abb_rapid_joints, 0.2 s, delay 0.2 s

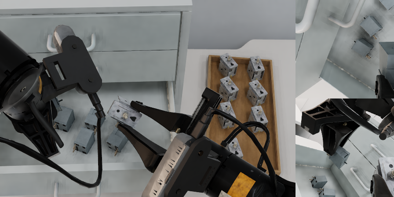R joints 34 97 -37 -19 -57 -28, 323 5 289, 62 79 -1, 63 -49 61, 26. L joints -38 100 -80 19 58 24, 371 142 246, 43 6 -90, -80 -44 -41, 19. Camera -1 -3 765, 60 -1 -80, -1 -100 1
T_ROB_R: MoveAbsJ [34.0,97.3,-36.7,-19.0,-56.5,-28.4], vmax, fine, tool0;
T_ROB_R: g_MoveTo 25.7;
T_ROB_L: MoveAbsJ [-37.8,100.2,-79.6,19.1,57.6,23.7], vmax, fine, tool0;
T_ROB_L: g_MoveTo 19.2;

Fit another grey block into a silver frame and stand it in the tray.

T_ROB_R: MoveAbsJ [44.4,96.5,-36.5,-7.3,-58.3,-39.9], vmax, fine, tool0;
T_ROB_R: g_MoveTo 0.0;
T_ROB_L: MoveAbsJ [-39.8,97.7,-79.4,22.5,58.9,30.9], vmax, fine, tool0;
T_ROB_L: g_MoveTo 0.0;
